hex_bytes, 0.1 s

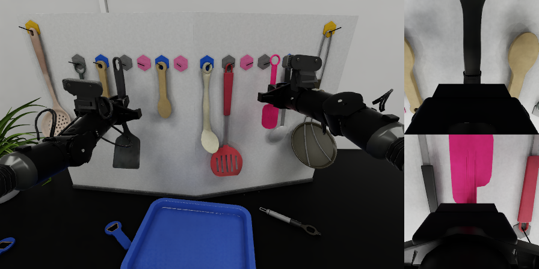R 197 132 559, -20 4 98, -98 0 -20, 14. L -220 161 547, 13 -15 98, -99 1 14, 20. Camera 549, 0 43 90, 100 0 0

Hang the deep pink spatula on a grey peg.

80D7FC828800800800FFF80B807811800800800FFF
